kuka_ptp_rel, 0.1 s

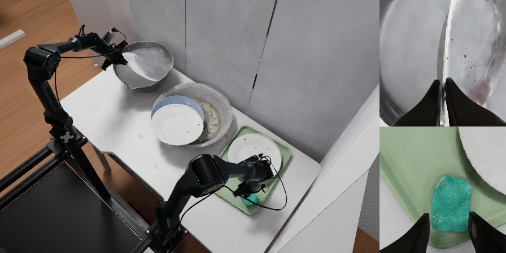R joints -29 108 -65 10 50 -103, 314 -437 74, 4 11 -99, 94 -35 1, 42. L joints 18 95 -63 -30 36 -39, 405 360 185, 54 -14 -83, 81 -20 55, 6. Camera -173 -561 1198, 42 37 -83, 66 -75 0

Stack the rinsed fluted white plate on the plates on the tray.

R: PTP_REL {A1 1.02, A2 -1.92, A3 1.34, A4 1.13, A5 -1.30, A6 -0.20}
R: GRIP(39.6)
L: PTP_REL {A1 0.06, A2 -0.04, A3 -0.07, A4 0.00, A5 0.11, A6 0.02}
L: GRIP(0.0)
